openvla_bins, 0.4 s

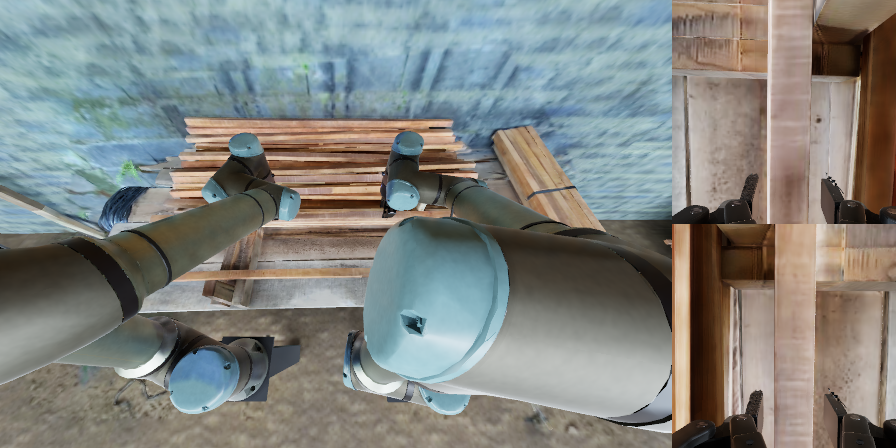R 183 -51 798, 0 49 87, 2 87 -49, 45. L -228 -43 793, 0 49 87, -2 -87 49, 47. Camera 826, 0 -49 -87

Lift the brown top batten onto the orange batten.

128 131 134 128 128 128 131 128 131 134 128 128 128 136
